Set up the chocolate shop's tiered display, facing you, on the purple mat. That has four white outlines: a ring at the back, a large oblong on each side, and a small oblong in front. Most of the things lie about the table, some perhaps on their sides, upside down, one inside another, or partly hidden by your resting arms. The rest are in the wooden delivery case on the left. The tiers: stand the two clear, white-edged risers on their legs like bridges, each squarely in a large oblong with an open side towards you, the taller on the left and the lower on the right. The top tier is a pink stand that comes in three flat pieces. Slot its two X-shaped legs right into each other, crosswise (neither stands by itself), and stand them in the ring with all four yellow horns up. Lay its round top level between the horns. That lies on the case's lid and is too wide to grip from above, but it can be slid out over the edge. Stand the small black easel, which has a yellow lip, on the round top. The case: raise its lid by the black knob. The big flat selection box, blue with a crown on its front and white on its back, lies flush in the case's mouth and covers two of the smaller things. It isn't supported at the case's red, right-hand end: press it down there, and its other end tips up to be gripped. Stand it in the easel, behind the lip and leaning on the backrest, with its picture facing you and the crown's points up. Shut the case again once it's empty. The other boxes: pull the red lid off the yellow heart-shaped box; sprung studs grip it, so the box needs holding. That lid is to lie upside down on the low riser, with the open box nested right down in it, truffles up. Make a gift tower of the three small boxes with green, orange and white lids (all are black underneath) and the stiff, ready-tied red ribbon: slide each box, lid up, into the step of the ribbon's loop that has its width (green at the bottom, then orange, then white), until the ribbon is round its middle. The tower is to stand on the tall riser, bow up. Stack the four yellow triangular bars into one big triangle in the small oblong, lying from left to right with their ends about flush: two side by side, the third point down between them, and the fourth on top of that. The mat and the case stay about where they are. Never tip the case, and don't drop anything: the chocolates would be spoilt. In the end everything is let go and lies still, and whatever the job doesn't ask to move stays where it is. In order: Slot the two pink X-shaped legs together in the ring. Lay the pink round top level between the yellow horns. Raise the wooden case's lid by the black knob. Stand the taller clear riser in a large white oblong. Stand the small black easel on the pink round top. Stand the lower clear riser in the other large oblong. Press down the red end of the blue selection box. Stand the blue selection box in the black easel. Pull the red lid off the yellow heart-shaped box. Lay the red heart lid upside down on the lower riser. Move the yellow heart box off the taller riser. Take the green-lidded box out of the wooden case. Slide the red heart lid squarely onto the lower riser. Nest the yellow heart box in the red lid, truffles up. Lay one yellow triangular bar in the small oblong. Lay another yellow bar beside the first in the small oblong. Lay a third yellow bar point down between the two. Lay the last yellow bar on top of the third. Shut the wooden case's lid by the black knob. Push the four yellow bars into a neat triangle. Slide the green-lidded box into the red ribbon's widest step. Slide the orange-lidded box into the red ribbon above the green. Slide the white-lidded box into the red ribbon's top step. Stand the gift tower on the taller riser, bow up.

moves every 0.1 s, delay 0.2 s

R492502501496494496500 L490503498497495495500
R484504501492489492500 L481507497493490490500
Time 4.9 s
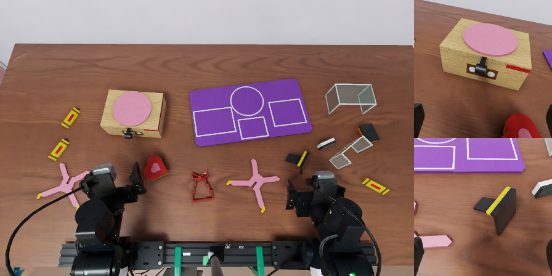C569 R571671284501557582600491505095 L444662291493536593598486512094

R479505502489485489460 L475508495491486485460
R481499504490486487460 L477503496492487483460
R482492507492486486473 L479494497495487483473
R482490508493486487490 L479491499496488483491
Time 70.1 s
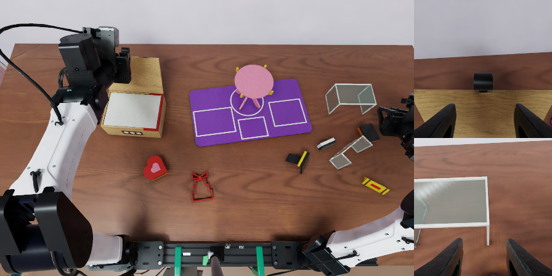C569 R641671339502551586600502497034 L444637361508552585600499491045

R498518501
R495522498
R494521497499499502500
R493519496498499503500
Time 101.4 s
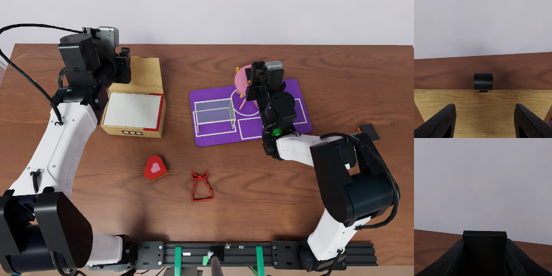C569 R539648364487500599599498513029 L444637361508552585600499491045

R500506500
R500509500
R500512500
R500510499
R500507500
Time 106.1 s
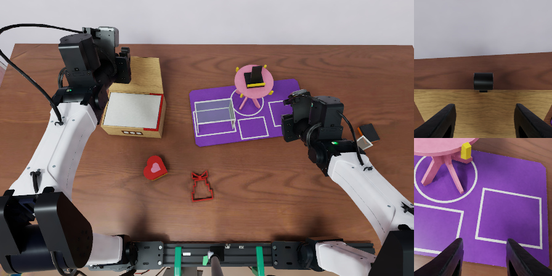C569 R563666331490573567596489527034 L444637361508552585600499491045

R524485496487492491500
R525490495485492491500
R526492495485493490500
R527492496485493490500
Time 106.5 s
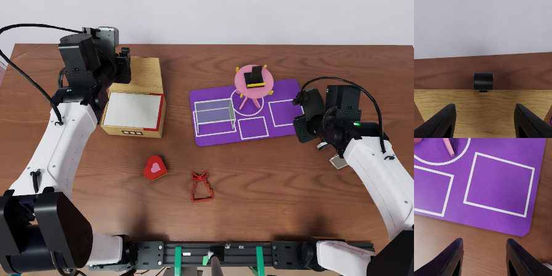C569 R571664325493587548593488535034 L444637361508552585600499491045

R530493495485493489500
R532494494484494489500
R532494492483494488500
R532494492483494488500
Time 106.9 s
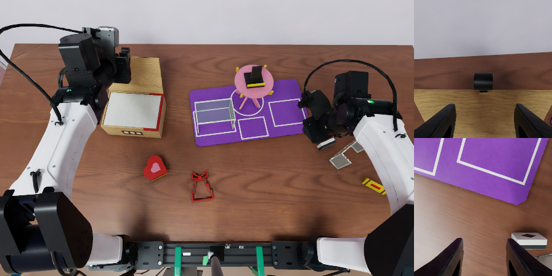C569 R578665319498597525590491543034 L444637361508552585600499491045

R533495492483494488500
R534496492482494488500
R535497491482494488500
R535497490482494488500
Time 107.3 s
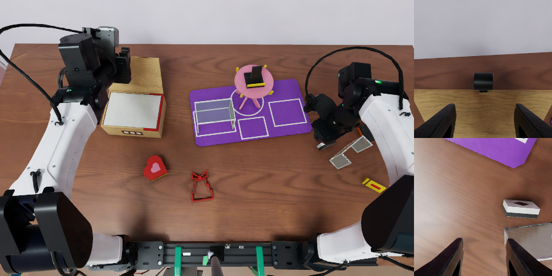C569 R586666314507600501586493550034 L444637361508552585600499491045

R535497489481494488500
R535496489481495488500
R527496495488496491500
R525496496490496492500
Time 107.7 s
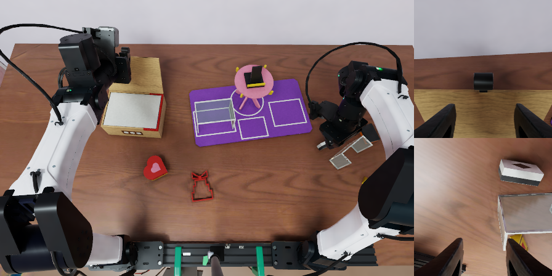C569 R594667309518596477583498555034 L444637361508552585600499491045

R523494495490496493500
R522495495489497493500
R519496496491497494500
R516499498496498496500
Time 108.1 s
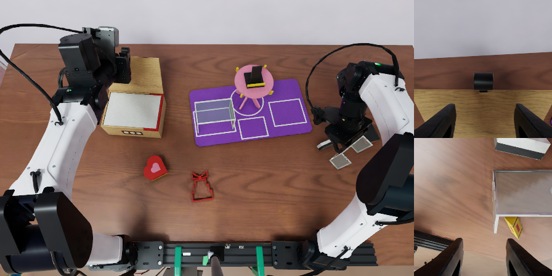C569 R600668305525590464581501558034 L444637361508552585600499491045

R513500499499499497500
R511502498
R509505497
R508506494
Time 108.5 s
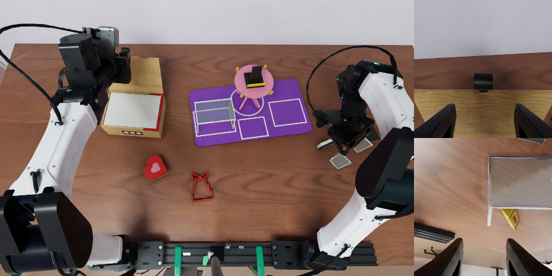C569 R603668305529587460580500559034 L444637361508552585600499491045

R507505494
R506502495
R505500496
R505499496
